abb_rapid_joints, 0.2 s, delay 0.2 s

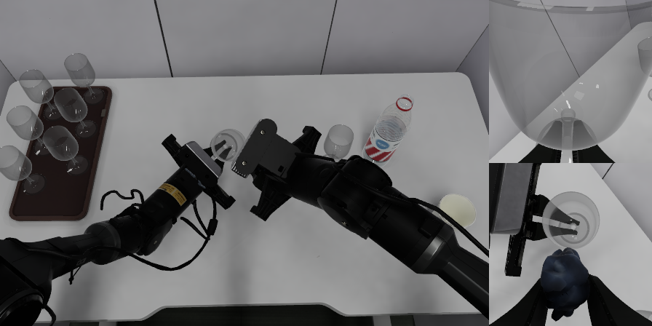R joints 46 85 -74 -10 44 -10, 296 -24 296, 54 41 -73, 79 -56 27, 28. L joints -35 99 -40 1 -43 27, 383 45 194, 80 -56 -23, -59 -68 -43, 7. Camera -4 1 866, 47 0 -88, 0 -100 0
T_ROB_R: MoveAbsJ [46.4,84.6,-74.5,-9.5,43.8,-9.6], vmax, fine, tool0;
T_ROB_R: g_MoveTo 27.5;
T_ROB_L: MoveAbsJ [-34.8,99.2,-39.9,0.7,-42.5,26.8], vmax, fine, tool0;
T_ROB_L: g_MoveTo 7.1;

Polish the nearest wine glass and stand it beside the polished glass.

T_ROB_R: MoveAbsJ [46.5,74.4,-73.3,-7.9,52.2,-11.4], vmax, fine, tool0;
T_ROB_R: g_MoveTo 0.0;
T_ROB_L: MoveAbsJ [-36.6,108.9,-55.4,3.4,-27.8,12.8], vmax, fine, tool0;
T_ROB_L: g_MoveTo 0.0;
